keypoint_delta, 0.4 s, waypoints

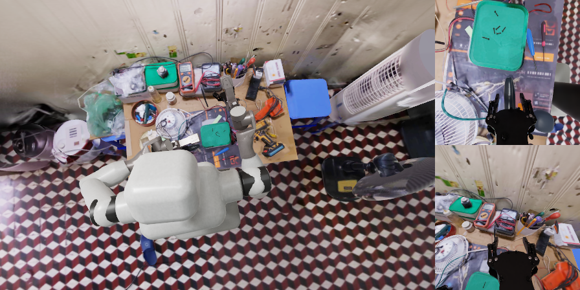R 28 1038 480, -27 59 76, 94 0 34, 70. L -154 1259 226, 40 91 13, 32 0 -95, 59. Camera 1295, 0 98 19, 100 0 0

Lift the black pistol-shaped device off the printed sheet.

L510521502498501505501501497
